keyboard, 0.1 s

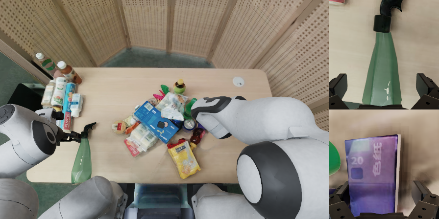R 224 871 252, -20 98 6, 94 20 -29, 72. L -426 732 124, 1 100 -5, 99 0 16, 85. Camera 902, 0 93 36, 100 0 0

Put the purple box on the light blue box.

R> d4 s1 k1 l3
